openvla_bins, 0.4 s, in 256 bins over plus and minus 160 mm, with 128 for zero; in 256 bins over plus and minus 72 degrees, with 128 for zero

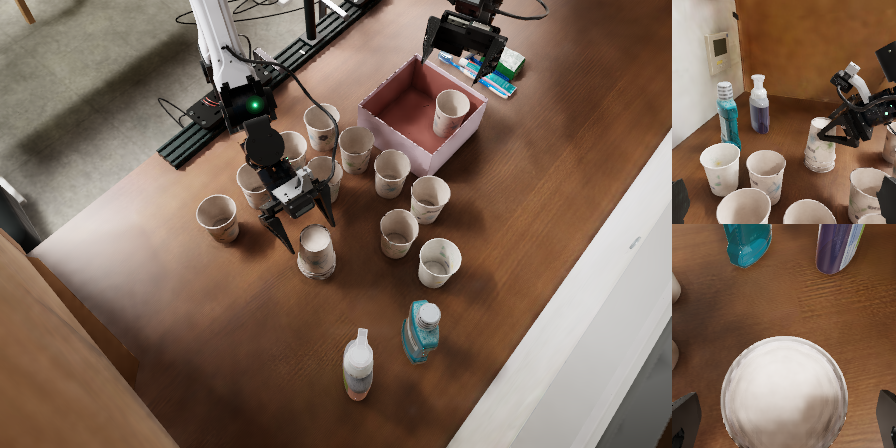R -43 18 853, 47 85 24, -81 52 -27, 81. L 193 -265 834, -45 80 -39, -89 -41 19, 91. Camera 871, 0 -46 -89

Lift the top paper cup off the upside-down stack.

128 128 128 128 128 128 215 128 128 128 128 128 128 245
